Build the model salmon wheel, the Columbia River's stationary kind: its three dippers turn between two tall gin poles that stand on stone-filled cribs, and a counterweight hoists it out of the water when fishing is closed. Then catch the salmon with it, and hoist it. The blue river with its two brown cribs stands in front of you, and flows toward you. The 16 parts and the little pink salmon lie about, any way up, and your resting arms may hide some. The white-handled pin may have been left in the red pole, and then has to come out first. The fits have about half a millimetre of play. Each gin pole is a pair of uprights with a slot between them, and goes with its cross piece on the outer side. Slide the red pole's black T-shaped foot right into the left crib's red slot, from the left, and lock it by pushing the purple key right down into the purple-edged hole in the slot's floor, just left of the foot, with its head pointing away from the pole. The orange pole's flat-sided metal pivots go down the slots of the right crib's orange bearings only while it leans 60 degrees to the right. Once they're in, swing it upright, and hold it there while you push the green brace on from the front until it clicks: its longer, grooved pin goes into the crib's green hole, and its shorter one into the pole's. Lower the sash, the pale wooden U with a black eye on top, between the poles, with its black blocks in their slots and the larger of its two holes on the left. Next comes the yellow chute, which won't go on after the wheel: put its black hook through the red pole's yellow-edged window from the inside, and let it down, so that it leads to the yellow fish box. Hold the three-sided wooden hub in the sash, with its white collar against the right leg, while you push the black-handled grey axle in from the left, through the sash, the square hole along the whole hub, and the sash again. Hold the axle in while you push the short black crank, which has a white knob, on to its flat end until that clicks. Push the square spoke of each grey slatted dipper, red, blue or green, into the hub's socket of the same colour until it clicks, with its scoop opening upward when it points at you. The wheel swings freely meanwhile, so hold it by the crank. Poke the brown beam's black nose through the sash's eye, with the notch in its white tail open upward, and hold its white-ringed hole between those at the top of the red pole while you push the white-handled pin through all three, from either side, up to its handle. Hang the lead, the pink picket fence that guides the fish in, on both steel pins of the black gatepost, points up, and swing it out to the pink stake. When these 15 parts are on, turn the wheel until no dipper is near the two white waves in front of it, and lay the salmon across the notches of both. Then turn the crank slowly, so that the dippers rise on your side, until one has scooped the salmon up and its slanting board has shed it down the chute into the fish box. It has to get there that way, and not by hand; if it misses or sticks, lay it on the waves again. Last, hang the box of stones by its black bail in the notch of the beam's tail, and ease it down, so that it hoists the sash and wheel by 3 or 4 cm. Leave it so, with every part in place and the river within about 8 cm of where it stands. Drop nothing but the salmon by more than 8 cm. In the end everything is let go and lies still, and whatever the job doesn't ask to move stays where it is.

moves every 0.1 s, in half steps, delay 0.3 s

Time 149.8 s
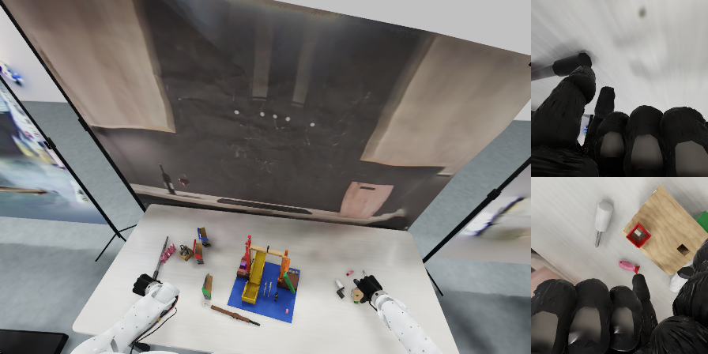C545 R618802362492600504500504400062e616705265 L362809375499573569400501497018e376731283

R500524497 L500516514
R500522497 L500514514
R498520496 L500512511e508498524
R500516497 L502510510e503494523
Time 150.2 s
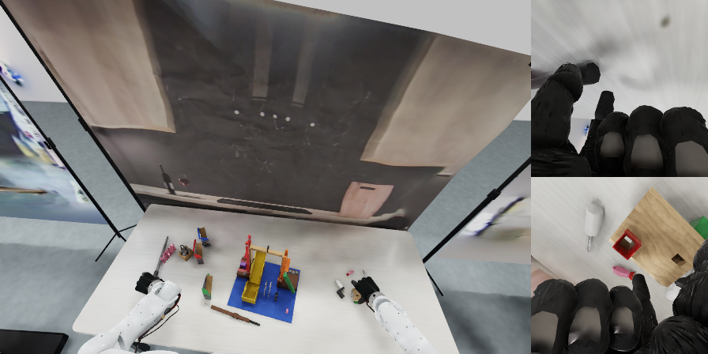C545 R617807362491600504500504400062e615709266 L363813379499572569400501497031e379734287

R500516497 L499506510
R500516497 L497506511
R500516497 L502510510
R500512497 L502508507
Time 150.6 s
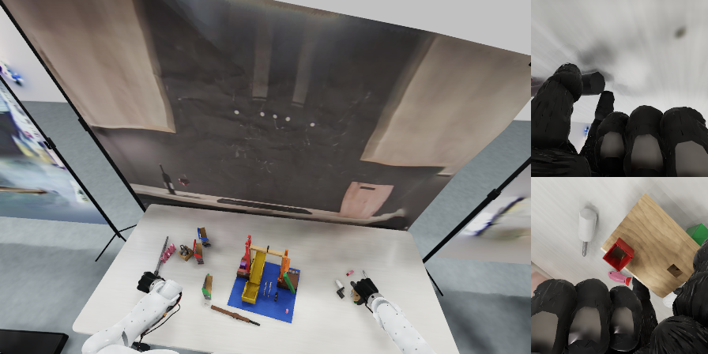C545 R616810362491600504500504400062e615711267 L363816381499572569400502497031e380734290

R500506497 L503504503
R500504497
R500502497
R500502497
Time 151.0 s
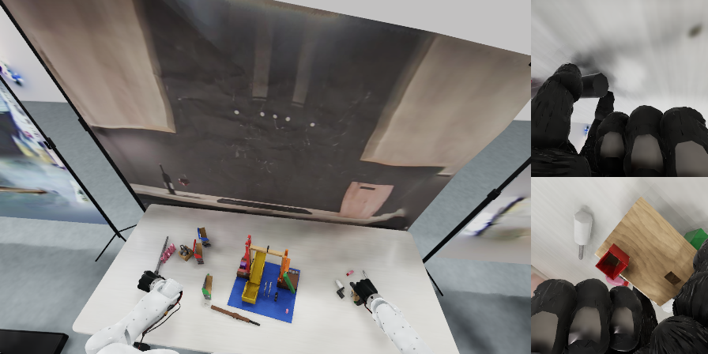C545 R616812363491600504500504400062e614712268 L362817382499572569400502497031e381735291

R501502496
R501502496
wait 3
R501502499499500499460 L497500500500500500467
R501502499499500499460 L497500500500500500467
R500500500500500500460 L500500500500500500489
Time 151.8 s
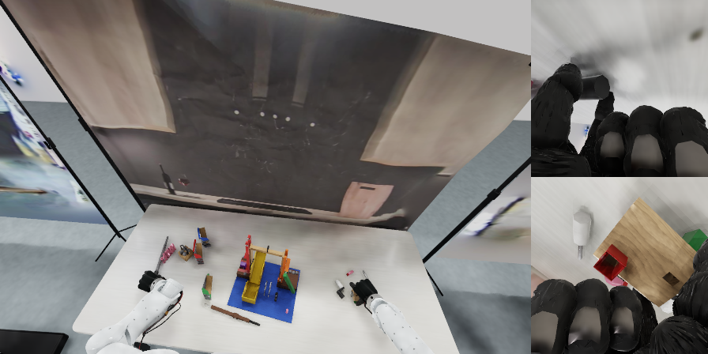C545 R616813362491600503500503400062e614712268 L363817383499572569400502497031e381735291

R500500500500500500460 L500500500500500500489
R500500500500500500460 L500500500500500500489
R500492500 L500492500
R500484500 L500484500
